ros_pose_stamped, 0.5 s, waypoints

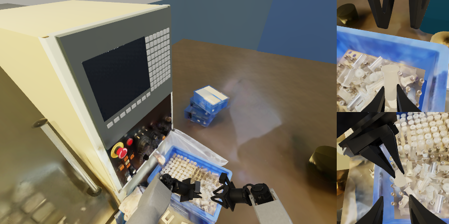R 486 -134 247, 27 73 -63, 81 -53 -26, 31. L 513 -74 193, -7 -82 -56, -97 18 -14, 14. Base. Camera 155 61 1049, 76 1 -65, -1 -100 -3
right_pose: {position: {x: 0.4864, y: -0.1340, z: 0.2475}, orientation: {x: -0.819, y: -0.382, z: -0.306, w: 0.300}}
right_gripper: {position: 0.0307}
left_pose: {position: {x: 0.5133, y: -0.0743, z: 0.1931}, orientation: {x: 0.541, y: -0.699, z: 0.346, w: 0.315}}
left_gripper: {position: 0.0138}
base: {forward: 0.0000, left: 0.0000, turn_left: 0.000}

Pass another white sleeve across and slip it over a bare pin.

right_pose: {position: {x: 0.4925, y: -0.1215, z: 0.2432}, orientation: {x: -0.820, y: -0.381, z: -0.307, w: 0.298}}
right_gripper: {position: 0.0318}
left_pose: {position: {x: 0.5100, y: -0.0767, z: 0.2006}, orientation: {x: 0.543, y: -0.672, z: 0.373, w: 0.339}}
left_gripper: {position: 0.0076}
base: {forward: -0.0001, left: 0.0000, turn_left: -0.001}
